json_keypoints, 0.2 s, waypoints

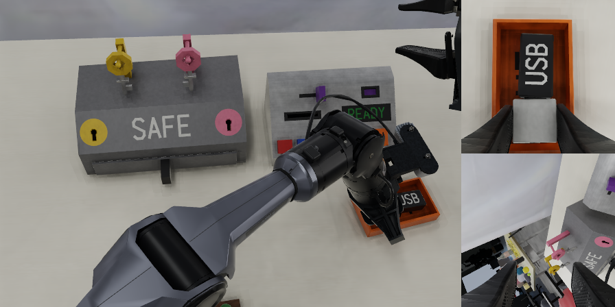R 425 -188 307, 64 59 -49, -58 -4 -81, 42. L 339 -202 36, 10 -41 -91, -97 -23 0, 32. Camera -16 37 729, 55 -2 -84, -4 -100 0
{"right": {"points": [348.1, -258.7, 365.7, 443.1, -186.6, 332.1, 407.0, -188.8, 282.1]}, "left": {"points": [327.8, -152.9, 144.4, 313.8, -208.2, 35.6, 364.9, -196.3, 35.6]}}

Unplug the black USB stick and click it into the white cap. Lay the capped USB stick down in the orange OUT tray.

{"right": {"points": [348.0, -258.6, 365.6, 443.1, -186.4, 332.2, 406.7, -188.7, 281.7]}, "left": {"points": [329.3, -154.1, 134.8, 331.3, -206.6, 26.4, 350.8, -202.1, 26.4]}}
